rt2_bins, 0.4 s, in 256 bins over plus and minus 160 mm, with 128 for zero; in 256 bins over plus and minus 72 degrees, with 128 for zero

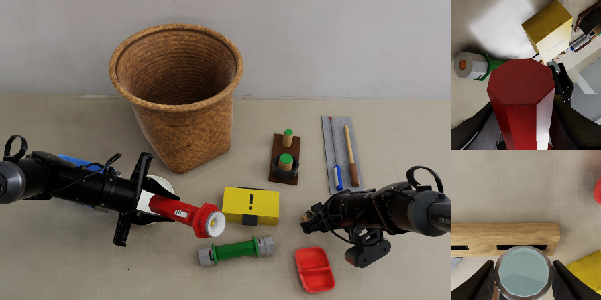R 374 -215 43, 46 28 -85, -48 88 3, 43. L 334 81 116, 7 -83 -55, 83 -26 49, 34. Camera -15 -27 723, 63 1 -78, 2 -100 0

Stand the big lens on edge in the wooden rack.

0 128 128 125 128 128 128 155 128 128 128 128 128 128 255
